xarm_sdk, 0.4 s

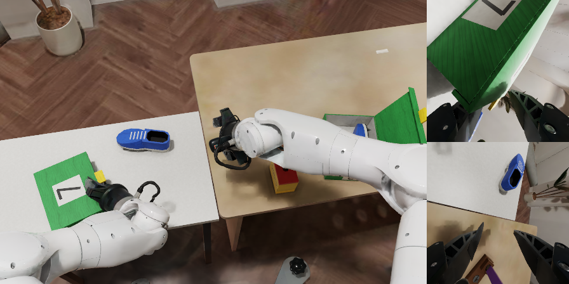R 568 -20 110, 47 31 -83, 81 23 55, 58. L 507 321 61, 70 57 -42, -2 60 80, 44. Camera 41 62 1051, 48 -6 -88, -13 -99 0
right.set_servo_cartesian([567.7, -20.0, 109.7, 146.5, -8.1, 111.3])
right.set_gripper_position(624)
left.set_servo_cartesian([507.2, 321.0, 61.1, 117.9, 25.7, 142.1])
left.set_gripper_position(473)

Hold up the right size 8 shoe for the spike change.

right.set_servo_cartesian([577.4, 44.3, 97.2, 145.1, -17.6, 104.2])
right.set_gripper_position(617)
left.set_servo_cartesian([507.1, 320.8, 61.1, 118.0, 25.8, 142.1])
